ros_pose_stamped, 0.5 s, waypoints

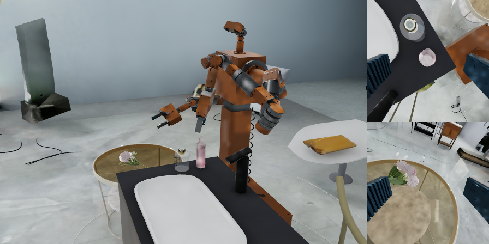R 384 -402 242, 92 -1 -38, 11 -95 29, 88. L 412 422 514, 17 -11 -98, -56 -83 -1, 88. Camera 951 1674 1027, -32 -88 -34, -94 35 0
right_pose: {position: {x: 0.3838, y: -0.4017, z: 0.2424}, orientation: {x: 0.821, y: 0.129, z: 0.548, w: 0.093}}
right_gripper: {position: 0.0880}
left_pose: {position: {x: 0.4117, y: 0.4222, z: 0.5144}, orientation: {x: 0.952, y: -0.289, z: 0.097, w: 0.026}}
left_gripper: {position: 0.0880}

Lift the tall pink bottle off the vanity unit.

right_pose: {position: {x: 0.3838, y: -0.4019, z: 0.2425}, orientation: {x: 0.821, y: 0.130, z: 0.547, w: 0.092}}
left_pose: {position: {x: 0.4078, y: 0.4284, z: 0.4352}, orientation: {x: 0.953, y: -0.287, z: 0.094, w: 0.030}}
left_gripper: {position: 0.0663}
